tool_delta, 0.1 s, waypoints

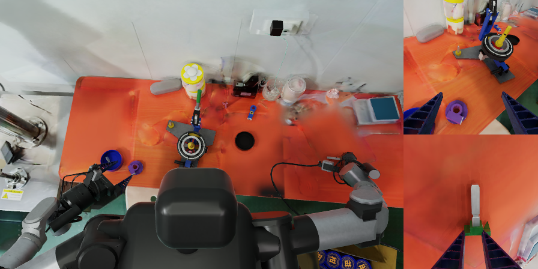R 645 1219 271, 21 86 45, 6 -48 88, 25. L -307 1055 200, 64 41 65, 74 -13 -65, 87. Camera 1244, 0 95 31, 100 0 0

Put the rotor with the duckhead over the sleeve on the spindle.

R500499500501500500475 L493495507488495514501
